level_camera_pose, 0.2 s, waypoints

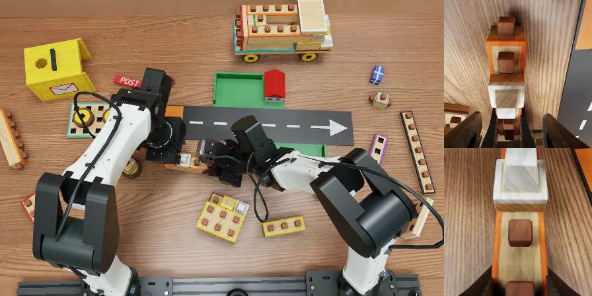R -29 891 272, -73 67 11, 15 0 99, 31. L -97 824 287, 26 96 -2, 14 -2 99, 48. Camera 908, 1 94 34, 100 -1 0
R493723318427567511515500599031 L476706322526596498514498599048

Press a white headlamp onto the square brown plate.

R493723318427567511515500599017 L477710320526596496514500599048
